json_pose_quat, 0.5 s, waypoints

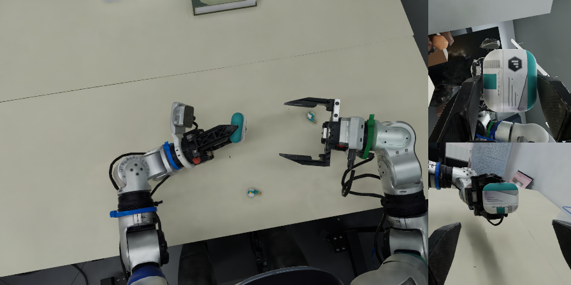R 280 -110 199, 31 95 -4, 92 -29 27, 81. L 303 -24 188, 9 -92 38, -19 36 91, 45. Camera 132 39 763, 26 -3 -96, -21 -98 -2
{"right": {"position": [0.280, -0.110, 0.199], "rotation": [0.327, -0.520, -0.499, -0.611], "gripper": 0.081}, "left": {"position": [0.303, -0.024, 0.188], "rotation": [0.825, 0.556, -0.016, 0.102], "gripper": 0.045}}

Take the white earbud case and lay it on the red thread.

{"right": {"position": [0.280, -0.109, 0.199], "rotation": [0.328, -0.519, -0.502, -0.609]}, "left": {"position": [0.297, -0.048, 0.192], "rotation": [0.858, 0.508, 0.022, 0.077], "gripper": 0.000}}
